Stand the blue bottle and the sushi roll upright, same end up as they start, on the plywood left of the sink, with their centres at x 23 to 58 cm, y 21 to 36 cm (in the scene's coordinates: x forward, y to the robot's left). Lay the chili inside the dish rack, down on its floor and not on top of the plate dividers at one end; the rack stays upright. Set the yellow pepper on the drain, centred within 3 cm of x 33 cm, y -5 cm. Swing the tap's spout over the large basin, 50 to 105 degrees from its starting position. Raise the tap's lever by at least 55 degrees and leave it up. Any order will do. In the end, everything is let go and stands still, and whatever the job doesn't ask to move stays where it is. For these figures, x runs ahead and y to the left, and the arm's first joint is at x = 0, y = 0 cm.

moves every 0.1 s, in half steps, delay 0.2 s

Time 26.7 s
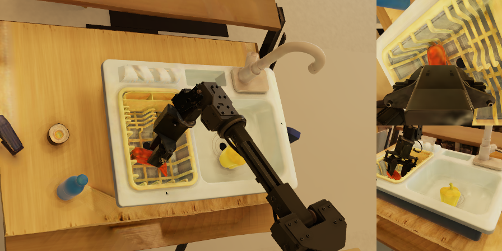C556 R583691311486589457473454415034

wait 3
R502472501505504497500
R503444503511508493500
R522420508527522486500
R542406512539534481500
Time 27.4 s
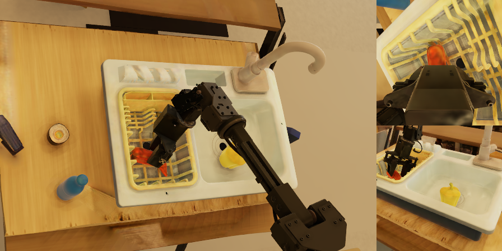C556 R584689311486590459470456415034

R571422515546538479500
R594446518550540477500
R616478520538534482495
R624498520525522489495
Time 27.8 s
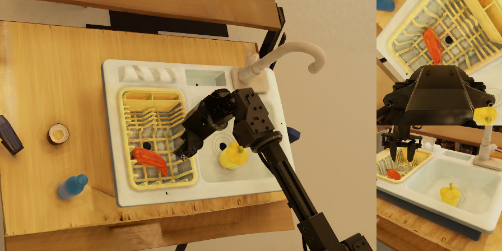C556 R596676314496599490445489417034

R617512516511514493500
R608518514501510498500
R586516512500508500500
R573514509500508500500
